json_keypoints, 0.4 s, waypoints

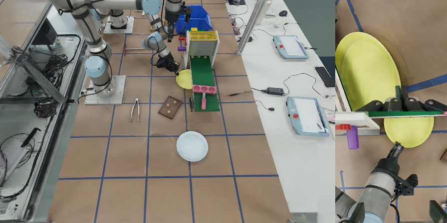R 443 -235 331, -11 3 -99, -2 -100 -3, 88. L 502 -251 29, 50 -28 -82, -71 41 -58, 4. Camera 427 -1124 998, 0 50 -87, 100 -1 -1
{"right": {"points": [455.8, -238.9, 450.2, 444.2, -181.5, 332.4, 442.2, -288.9, 329.3]}, "left": {"points": [441.6, -217.4, 127.0, 493.6, -246.2, 22.1, 510.2, -255.9, 35.7]}}

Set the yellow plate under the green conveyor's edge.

{"left": {"points": [443.4, -217.5, 126.9, 496.9, -247.1, 23.2, 511.1, -255.4, 34.8]}}
